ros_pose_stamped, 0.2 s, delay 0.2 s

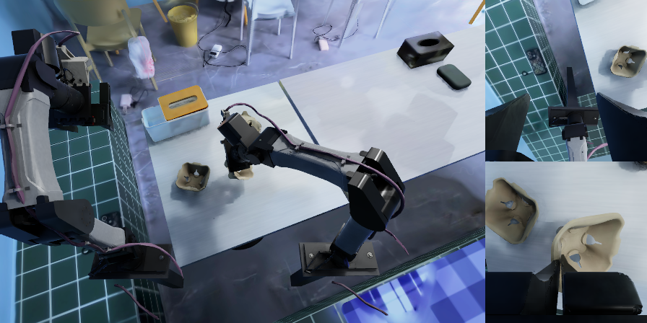R 256 16 120, 42 37 -83, 37 -90 -22, 1. L 270 357 309, 44 1 -90, 4 -100 0, 87. Camera -142 -7 858, 49 -2 -87, -1 -100 1
right_pose: {position: {x: 0.2558, y: 0.0162, z: 0.1197}, orientation: {x: -0.944, y: -0.155, z: -0.247, w: 0.157}}
right_gripper: {position: 0.0010}
left_pose: {position: {x: 0.2700, y: 0.3573, z: 0.3088}, orientation: {x: -0.974, y: -0.018, z: -0.224, w: 0.003}}
left_gripper: {position: 0.0870}

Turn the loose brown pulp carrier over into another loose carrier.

right_pose: {position: {x: 0.2465, y: 0.0576, z: 0.1161}, orientation: {x: -0.903, y: -0.327, z: -0.269, w: 0.077}}
right_gripper: {position: 0.0000}
left_pose: {position: {x: 0.2700, y: 0.3573, z: 0.3089}, orientation: {x: -0.974, y: -0.018, z: -0.224, w: 0.003}}
